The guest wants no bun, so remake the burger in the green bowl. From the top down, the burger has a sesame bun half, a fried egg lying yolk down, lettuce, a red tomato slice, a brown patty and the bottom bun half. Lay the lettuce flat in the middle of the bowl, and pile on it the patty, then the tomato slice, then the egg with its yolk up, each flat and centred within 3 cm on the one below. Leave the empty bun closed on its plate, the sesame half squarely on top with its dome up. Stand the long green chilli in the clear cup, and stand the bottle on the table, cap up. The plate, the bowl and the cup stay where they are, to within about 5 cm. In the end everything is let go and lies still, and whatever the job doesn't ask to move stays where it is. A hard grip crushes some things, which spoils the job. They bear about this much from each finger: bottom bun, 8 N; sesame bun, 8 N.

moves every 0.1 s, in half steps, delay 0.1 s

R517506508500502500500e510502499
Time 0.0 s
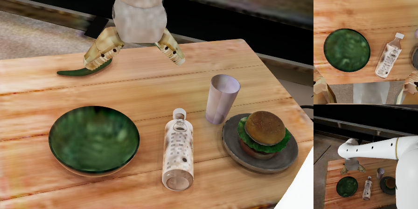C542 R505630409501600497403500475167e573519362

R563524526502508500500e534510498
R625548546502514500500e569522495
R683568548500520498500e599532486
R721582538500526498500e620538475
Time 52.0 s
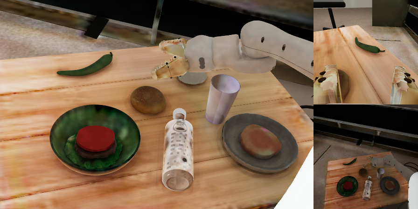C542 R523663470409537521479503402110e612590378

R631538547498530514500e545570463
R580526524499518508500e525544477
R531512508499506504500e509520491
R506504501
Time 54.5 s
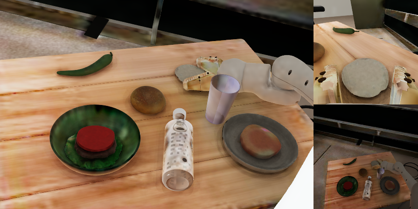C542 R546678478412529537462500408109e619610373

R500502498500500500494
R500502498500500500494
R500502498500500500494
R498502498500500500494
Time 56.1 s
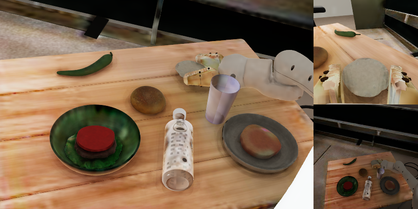C542 R545673477412530536462500407096e620606372

R503488506
R503488506
R503488506
R501490506
R501494504
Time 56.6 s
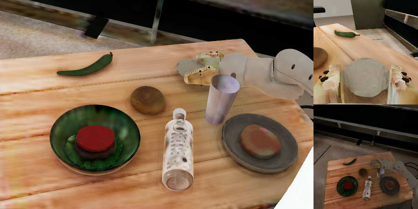C542 R545673478412529537462500408096e620605372

R502496502
hold
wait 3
R496494499498498500500e498494504
R485480492490496503500e493480507
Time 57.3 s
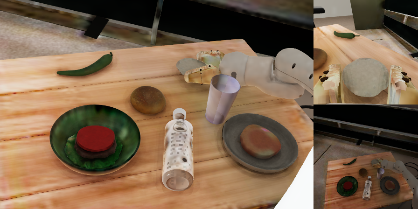C542 R546672478412529537462500408096e620604372

R472460484481492504500e488460513
R459444473473488505500e484440516
R452428466467488506500e480424518
R451420459461486503500e476412517
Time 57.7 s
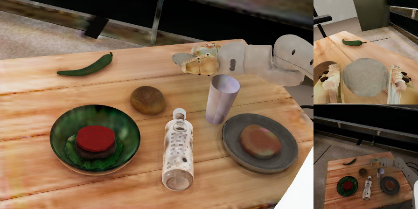C542 R540662474409530527467482407096e618596374

R453412454458486501500e470406514
R458408452456488498500e469400508
R464408449454490496500e467400504
R470410450454492494500e468404498
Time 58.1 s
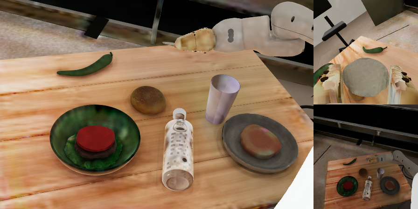C542 R531644464406534509474451417096e613577376

R478414453458494495500e469410494
R483424458463498493500e473420490
R489438462469498492500e477434489
R492452471478498495500e483452490
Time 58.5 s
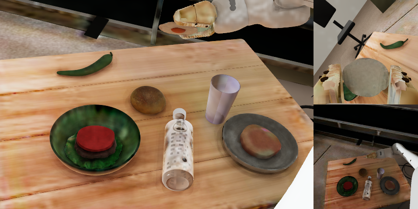C542 R527627455407537495474428435096e607561375

R496474483488500496500e489470495
R499492492e494488497
hold
R500504498
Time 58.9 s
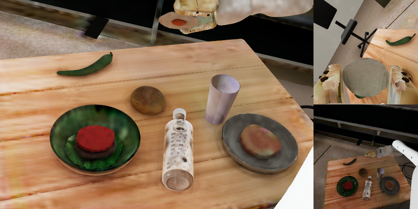C542 R526622452408538492473424441096e606555374

R500504498
R500504498
R500504498
hold
R498504498498500500500e498502502
R493506495492498499500e495504505
R485510490486498498500e491504509
R478518485482500496500e487504510
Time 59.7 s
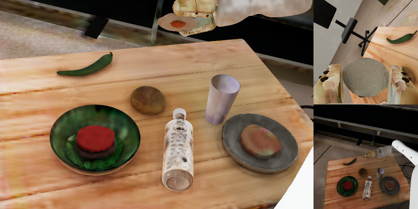C542 R525623451408539490473422444096e605555374

R471522478474500495500e484506512
R465526473469498492500e480508518
R458530466465498491500e473510521
R454532462463498489500e471510522
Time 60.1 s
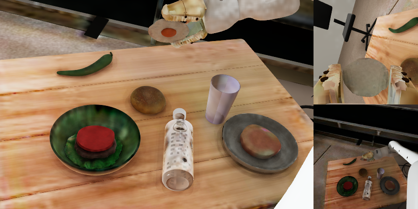C542 R519627446410541482469413461096e601556377

R455534458459498487500e469510522
R451536455456498484500e465512524
R452538451454498480500e462514525
R452538448452498478500e460512525
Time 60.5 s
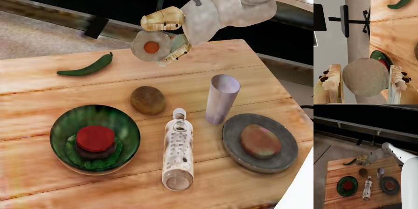C542 R511634438415543468458410490096e595558382

R451536445453498476500e458514525
R453538444453498474500e457514525
R455536442453498472500e457514525
R459536442455498470500e455514522
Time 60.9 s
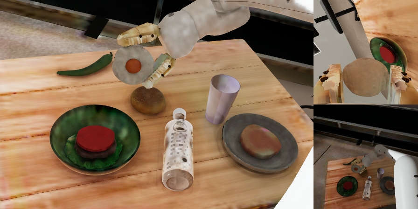C542 R502641426424544453442422521096e587560386

R463534445458498468500e455512520
R467532445460500467500e457512519
R469530446462500467500e460512517
R470528448464498469500e460514517
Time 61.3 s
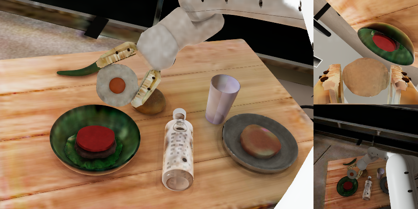C542 R495647415434544439426449543096e578562390

R472526450468498470500e460512515
R478524455472500468500e464510512
R483520460476500471500e468508510
R484518464479498475500e473508509
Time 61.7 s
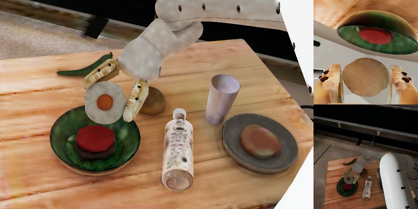C542 R490652406444543429417479552096e571564393

R488516470482498480500e475508509
R489512476488500484500e481506506
R492510483492500487500e487504504
R495506489495500493500e492504503
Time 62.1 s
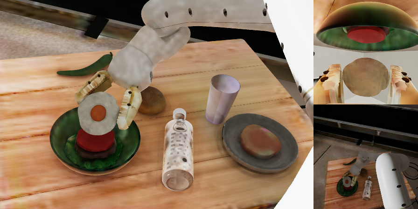C542 R488654400451543424416497553096e566566394

R497502494e496504501
hold
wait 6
R498512500
R498524500
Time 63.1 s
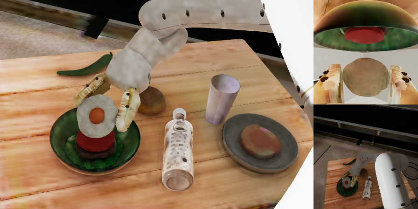C542 R488655399452542423415500553096e565566394

R498530502
R498520502e477502505
R500520502e475500505
R500522500
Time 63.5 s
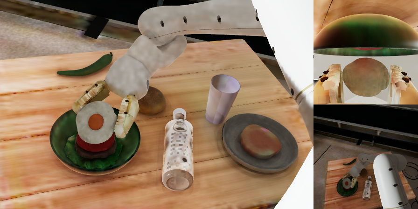C542 R487660399451542423416500554096e563569396

R500524500
R500522502
R500516502
R500514502
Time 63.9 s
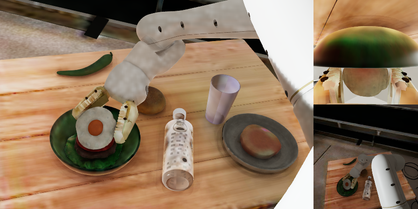C542 R487664399451542423416500554096e561570396

R500514502e483502504
R500512502e483500504
R502508500500498498523
R502504502500498500523
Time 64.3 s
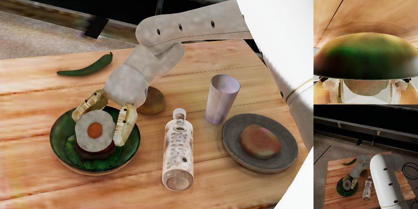C542 R487666399451542423415500553101e560571397

R500502502502500500513
hold
hold
hold
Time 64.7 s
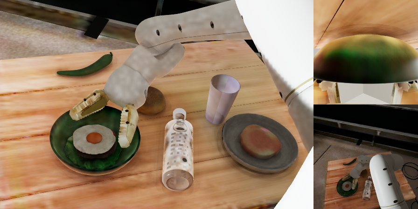C542 R487666399452542423415500553118e559571397

hold
R500488502
R500476502
R500470500
R500468500
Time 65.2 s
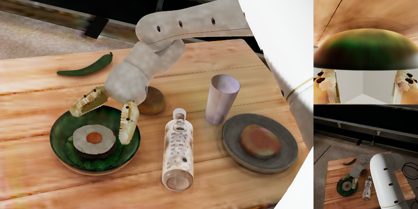C542 R487663399452543423415499553118e560569396

R500478498
R498490498
hold
hold
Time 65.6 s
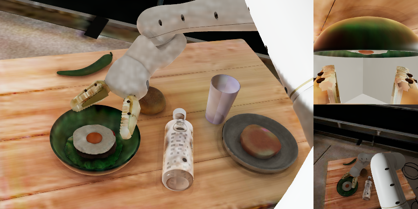C542 R487660399452543423415499553118e560566395

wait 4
R504498502504496501500e500498500
R513494510517486506500e503486494
R523488523535474513500e505470489
R534478537548464516500e510456483
R540468551556454519500e515446478
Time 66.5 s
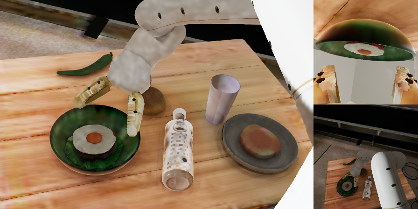C542 R491659402460553426409486539118e561562394

R546460568562448518500e516442472
R546452581565446514500e518438468
R545444586561446512500e518440468
R539438586556450507500e516446468
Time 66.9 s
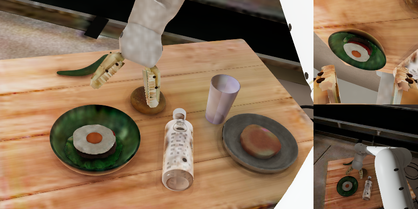C542 R502652416479580444406468490118e564551389

R535440577546458502500e514454472
R527448560534466502500e511464477
R515466538522480501500e508478485
R506484515508494499500e505490493
